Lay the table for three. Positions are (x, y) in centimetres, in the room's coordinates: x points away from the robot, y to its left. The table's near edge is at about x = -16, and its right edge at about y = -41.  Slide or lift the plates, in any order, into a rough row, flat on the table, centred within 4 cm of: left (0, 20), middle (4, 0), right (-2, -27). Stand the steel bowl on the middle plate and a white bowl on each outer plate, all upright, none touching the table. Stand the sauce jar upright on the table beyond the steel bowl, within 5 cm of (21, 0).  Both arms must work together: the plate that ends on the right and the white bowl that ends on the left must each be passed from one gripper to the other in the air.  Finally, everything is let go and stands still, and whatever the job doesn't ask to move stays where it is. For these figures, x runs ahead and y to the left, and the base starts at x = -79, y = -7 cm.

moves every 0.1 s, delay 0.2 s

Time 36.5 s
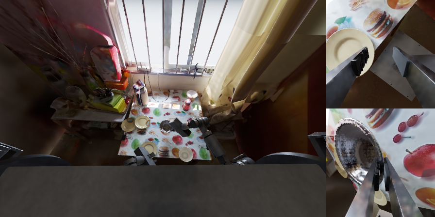C554 R516721357461588528571548449007e590660268 L480724300535590526560500420061e385662239 E500554

hold
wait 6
L474501503499493500500e486499488
L423501510499481500500e458494464
L409501510500479501500e452490459
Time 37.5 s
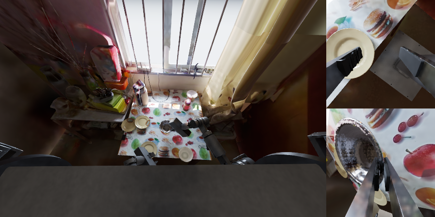C554 R516721357461588528571548449007e590660268 L476724301534590527563499422068e381661236 E500554

L452501503500490501500e475494478
L490501499
hold
hold
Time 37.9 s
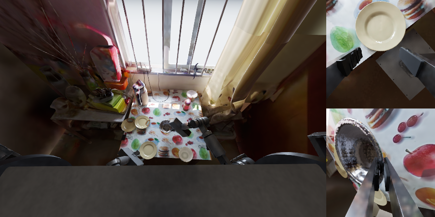C554 R516721357461588528571548449007e590660268 L453724304528590532576500435068e371659227 E500554

hold
L501514501e499501502
L501540501e497502505
L499545500e497502506
L497523499e499501503
L499504500
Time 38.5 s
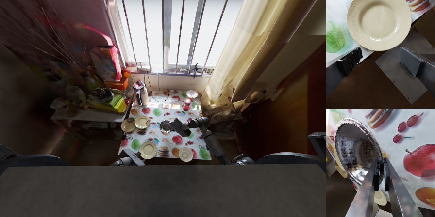C554 R516721357461588528571548449007e590660268 L454737304528590532576500435069e370659228 E500554

hold
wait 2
L504500505
L508500509
L509499511
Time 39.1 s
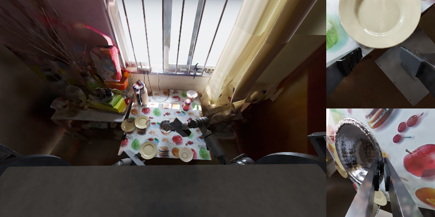C554 R516721357461588528571548449007e590660268 L454738304528591532576500435069e371660230 E500554

L509499511
L507500508
L507500508
L508500510
